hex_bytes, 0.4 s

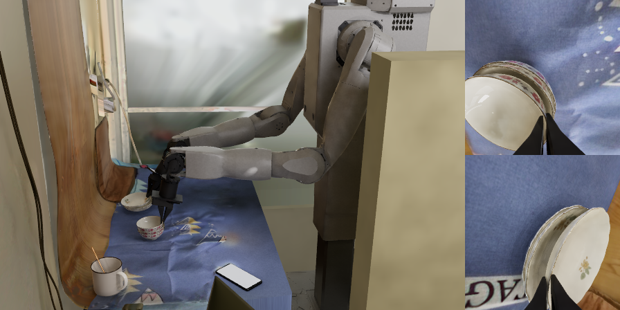R -320 849 1878, -51 80 -33, -68 -61 -41, 4. L -235 828 1622, -21 97 -10, 97 22 8, 3. Base. Camera 892, 0 34 94, 100 0 0

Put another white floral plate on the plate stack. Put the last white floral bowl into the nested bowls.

7FF8057FF7F68017FFFFF8187FF7F47FB7FC801FFF800800800
